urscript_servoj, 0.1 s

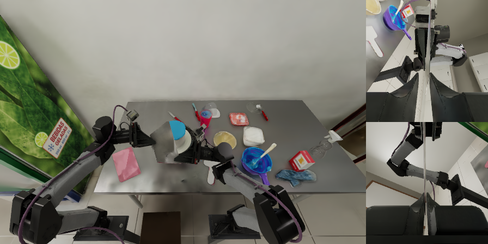R joints 23 72 31 59 -61 80, 198 -46 296, 8 99 15, 45 10 -89, 2. L joints -16 75 56 14 64 -59, 259 59 333, 16 -99 -3, -44 -10 89, 17. Camera -115 -69 869, 67 0 -74, -1 -100 0
servoj([0.4008, 1.2642, 0.5466, 1.0354, -1.0703, 1.3911]) # right
rq_move(250) # right
servoj([-0.2875, 1.3025, 0.9767, 0.2424, 1.1190, -1.0316]) # left
rq_move(205) # left

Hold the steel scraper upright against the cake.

rq_move(255) # right
servoj([-0.2894, 1.3000, 1.0028, 0.2355, 1.0912, -1.0332]) # left
rq_move(207) # left
